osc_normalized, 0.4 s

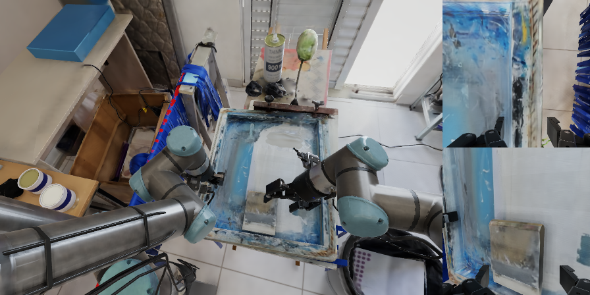R 302 -4 71, -19 52 -84, 3 -85 -53, 87. L 341 236 29, 7 1 -100, -8 100 0, 57. Camera 58 16 775, 49 24 -84, 25 -96 -13

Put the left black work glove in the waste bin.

[0.115, 0.009, 0.024, -0.005, -0.032, 0.029, -1.00, 0.000, 0.000, 0.000, 0.000, 0.000, 0.000, -0.29]
